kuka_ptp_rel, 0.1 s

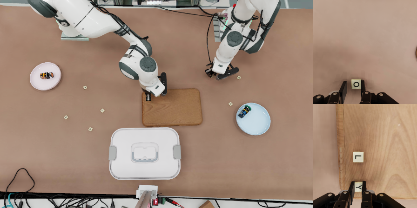R joints 33 46 18 -91 -22 132 -32, 461 -15 33, 2 -5 -100, 100 5 1, 17. L joints -13 9 -10 -163 6 172 -54, 320 369 20, 0 0 -100, 41 -91 0, 29. Camera 845 54 1082, -30 -2 -95, -2 100 -1

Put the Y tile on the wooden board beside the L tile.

R: PTP_REL {A1 -0.24, A2 -0.23, A3 0.15, A4 -0.19, A5 0.32, A6 0.02, A7 -0.28}
R: GRIP(33.9)
L: PTP_REL {A1 -0.18, A2 -0.04, A3 0.10, A4 -0.01, A5 -0.28, A6 -0.04, A7 0.19}
L: GRIP(29.2)
